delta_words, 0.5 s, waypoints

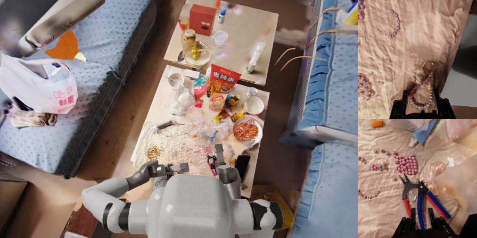R 219 1328 190, -3 94 34, 100 0 9, 23. L -44 1372 144, 33 94 4, 13 0 -99, 48. Camera 1389, -1 94 34, 100 1 0

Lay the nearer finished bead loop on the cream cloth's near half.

R down 20 near 1 tipnear 1 ccw 1 close 1 L left 1 up 10 tipaway 0 open 15
